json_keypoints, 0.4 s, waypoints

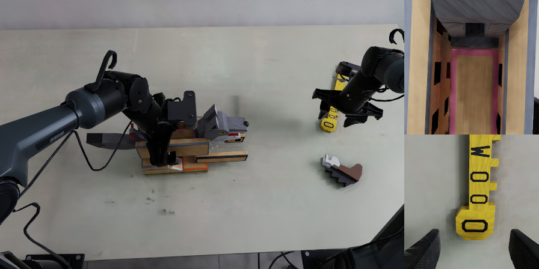R 378 -374 48, 0 1 -100, -38 -92 -1, 61. L 287 48 105, 2 -30 -95, -100 -5 -1, 98. Camera 4 0 717, 44 -3 -90, -2 -100 2
{"right": {"points": [378.0, -375.7, 167.9, 393.0, -337.3, 48.3, 362.2, -411.7, 47.6]}, "left": {"points": [284.1, 83.8, 219.2, 228.0, 45.0, 104.3, 345.5, 51.3, 105.0]}}

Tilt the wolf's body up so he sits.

{"right": {"points": [376.8, -374.4, 167.6, 392.2, -335.6, 47.9, 361.3, -411.6, 47.4]}, "left": {"points": [285.9, 84.9, 218.8, 250.3, 45.8, 104.4, 327.1, 49.6, 105.0]}}
